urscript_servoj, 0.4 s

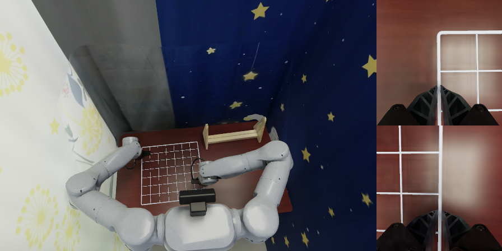R joints -5 -55 -31 -121 151 -3 -64, 277 -66 72, 12 1 -99, 3 -100 0, 4. L joints 11 -32 17 -88 -129 39 39, 459 290 67, 23 -1 -97, 3 -100 1, 4. Camera -111 34 1286, 54 -3 -84, -7 -100 -1
servoj([-0.0831, -0.9571, -0.5391, -2.1149, 2.6434, -0.0564, -1.1160]) # right
rq_move(243) # right
servoj([0.1883, -0.5607, 0.2982, -1.5365, -2.2482, 0.6722, 0.6814]) # left
rq_move(243) # left

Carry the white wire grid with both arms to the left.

servoj([-0.1011, -1.1103, -0.4719, -1.8816, 2.7039, 0.0700, -1.0954]) # right
rq_move(255) # right
servoj([0.2283, -0.6273, 0.2440, -1.2799, -2.1546, 0.7756, 0.5335]) # left
rq_move(255) # left
